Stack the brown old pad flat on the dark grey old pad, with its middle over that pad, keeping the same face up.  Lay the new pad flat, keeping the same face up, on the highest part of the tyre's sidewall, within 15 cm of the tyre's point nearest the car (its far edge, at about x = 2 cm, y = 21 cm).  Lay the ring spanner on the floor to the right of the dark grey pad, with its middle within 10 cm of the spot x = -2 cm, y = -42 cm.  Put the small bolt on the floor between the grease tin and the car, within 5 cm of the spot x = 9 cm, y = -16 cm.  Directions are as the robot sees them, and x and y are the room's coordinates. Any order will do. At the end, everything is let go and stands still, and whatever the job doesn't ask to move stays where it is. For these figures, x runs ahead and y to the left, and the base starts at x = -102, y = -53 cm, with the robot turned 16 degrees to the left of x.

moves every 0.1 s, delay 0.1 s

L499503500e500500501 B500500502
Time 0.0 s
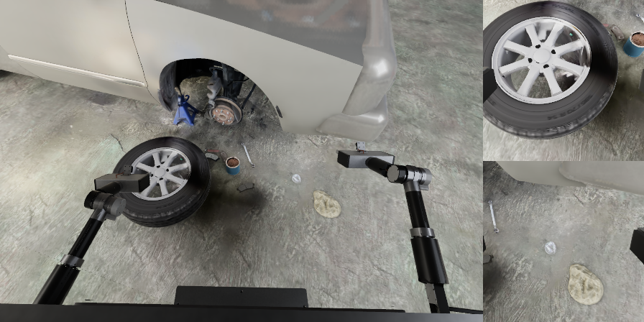C555 R608683392501565576600500499082e611648247 L396699375499569572600502500082e391651232 E500554

R502497502 L499509504499498499500e501500505
R502496502 L495521504498496498500e500500509
R501497501 L491531505497495498500e498499511
R502497501 L485540504495493498500e497499515
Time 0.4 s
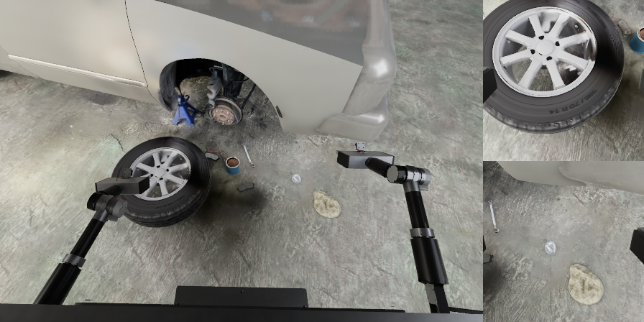C555 R608683392501565576600500499082e611648247 L392709375496573568600500506082e390651235 E500554

R502498501 L480547502494491498500e497499518
L477551500494490497500e497498519
L473555496494489497500e496497521
L470557492494487497500e496497522
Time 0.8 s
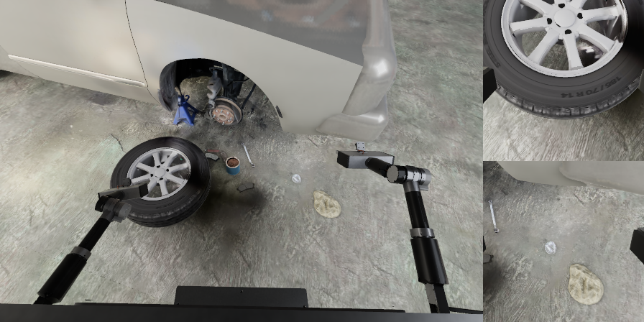C555 R608683392501565576600500499082e611648247 L380732373488580559597498523082e388650242 E500554

L468557487493486497500e496496524
L467555482493486497500e495495524
L466552478494486497500e495494523
L466549473494486497500e495494523
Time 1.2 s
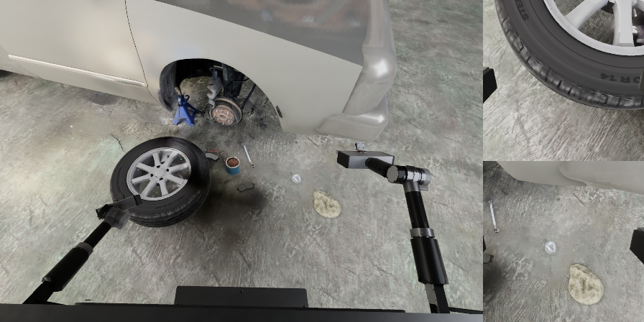C555 R608683392501565576600500499082e611648247 L363757364478586546589498545082e386648252 E500554

L470543470494487497500e496493522
L473538468494487497500e496493521
L477533468495488497500e496493520
L481528469495489497500e497494517
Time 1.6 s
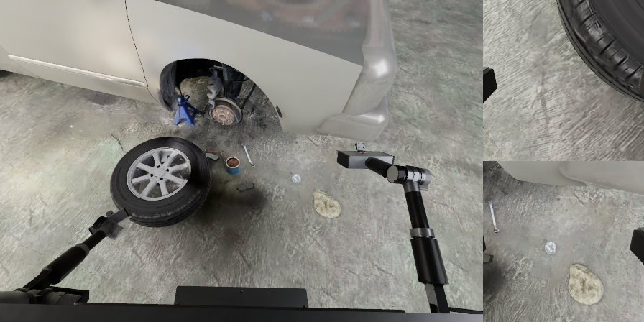C555 R608683392501565576600500499082e611648247 L349774349473591533577499564082e383645260 E500554

L486522472496490497500e498494515
L490516478497493498500e498496511
L495511485498495499500e499497509
L500505494e501498505
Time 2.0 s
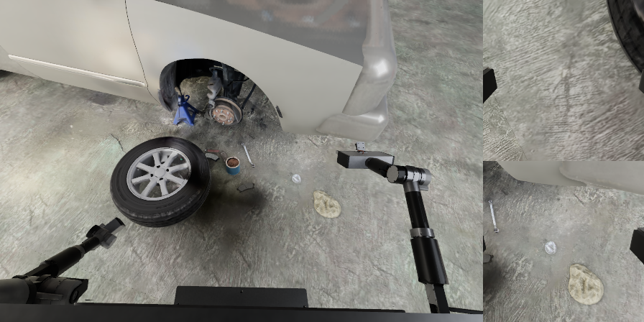C555 R608683392501565576600500499082e611648247 L342782337471593524568502574082e382643265 E500554

L504501501e502500502
L505501503
L506500504
L506500504
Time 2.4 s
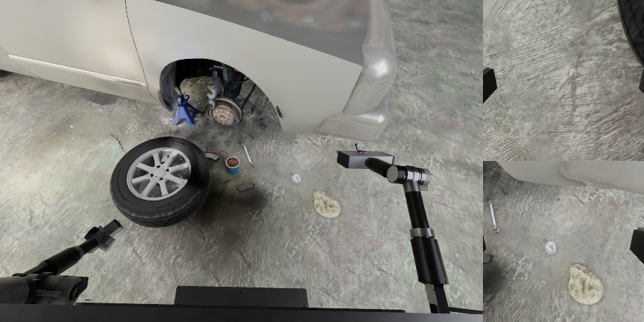C555 R608683392501565576600500499082e611648247 L341782336471593524567502574082e382643265 E500554

L506501504
L505500504
L503500503
L503500502
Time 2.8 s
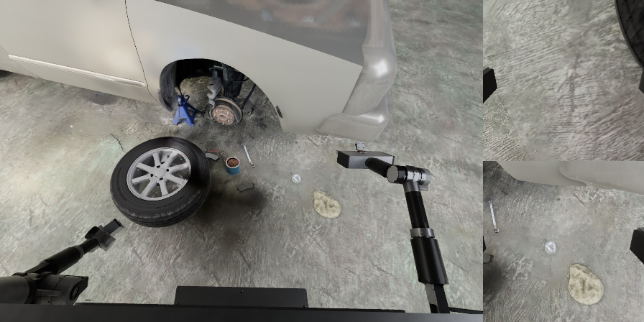C555 R608683392501565576600500499082e611648247 L341782337471593525568501573082e382643266 E500554

hold
hold
hold
hold
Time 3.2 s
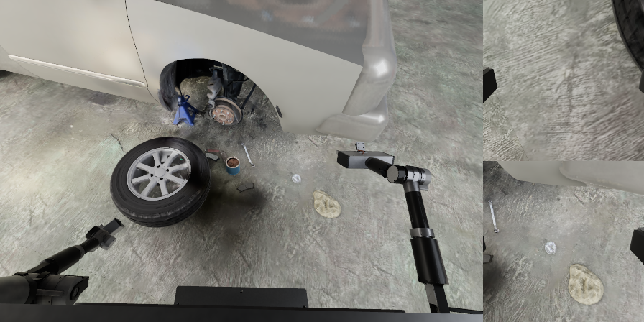C555 R608683392501565576600500499082e611648247 L342782338471593525568501573082e382643266 E500554

B505501494
B510502489
B514503484
B518504483
B519504479
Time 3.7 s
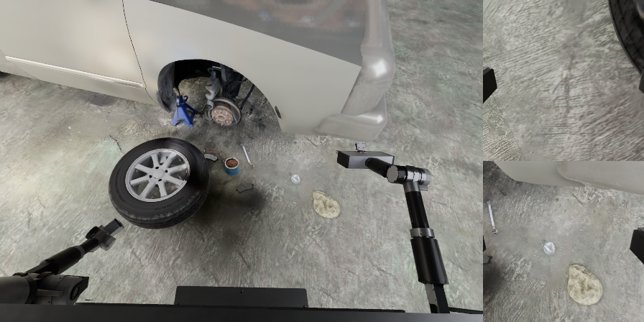C555 R610683392503565576600500497082e611648247 L343782341472593525569502572082e382642269 E500554

B519504479
B519504479
B519504479
B519505479
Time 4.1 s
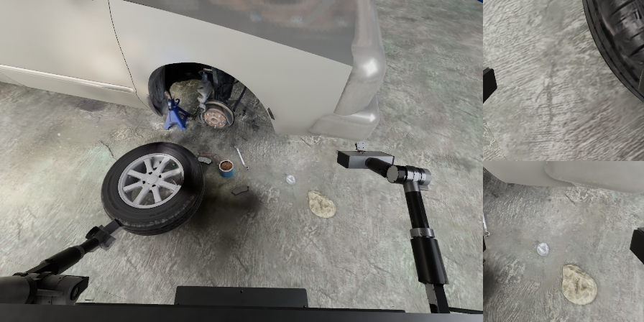C555 R612683393502565576600500498082e614648247 L346782340472593525569502573082e386642268 E500554

B519505479
B519505479
B519505479
B519505479
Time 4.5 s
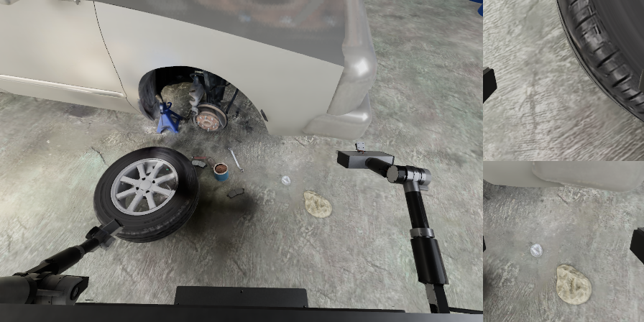C555 R608682391503565576600500496082e607648246 L341781342472593525570502572082e379642270 E500554

B519505479
B519505479
B519505479
B519504479
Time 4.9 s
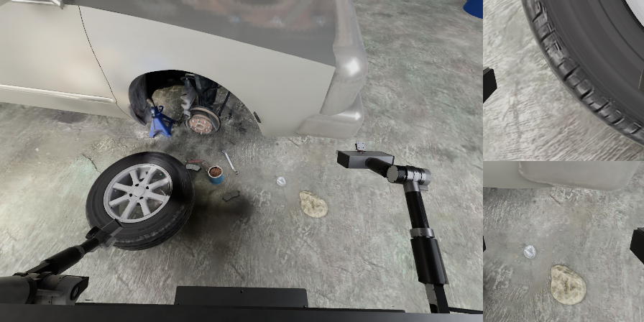C555 R609684393502565576600500498082e612650247 L343783338472593525568502573082e383644267 E500554

B519504480
B519504480
B519505479
B519505479
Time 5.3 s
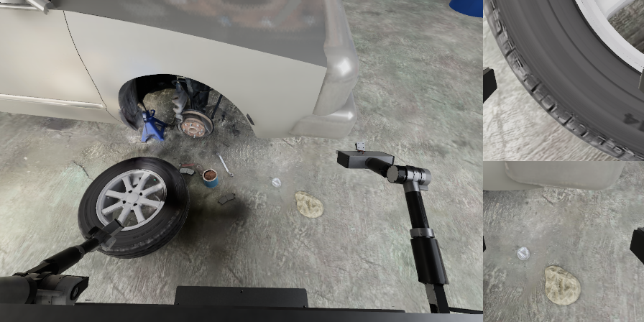C555 R603685391502565576600500497082e605650245 L337784339472593525569502572082e376645267 E500554

B519505479
B519505479
B519505479
B519505479
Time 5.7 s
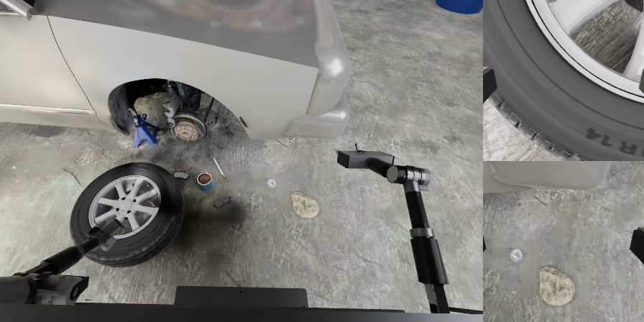C555 R610682393503565576600500497082e610647247 L343781342472593525569502572082e382641270 E500554

B519505479
B519505480
B519504480
B518504479
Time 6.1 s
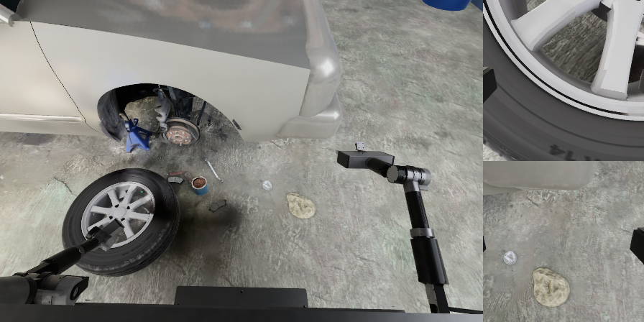C555 R610683391503565576600500497082e610649245 L342782341472593525569502572082e382643268 E500554

B518504479
B519504479
B519504479
B519503479
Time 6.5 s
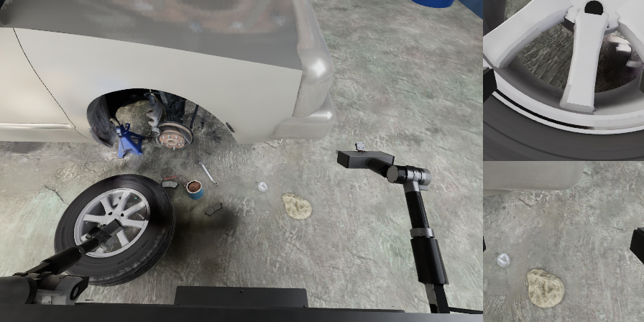C554 R613684398502565576600500498082e616649253 L347783344472593525568502573082e387643272 E500554

B519503479
B519503479
B520503479
B520503479
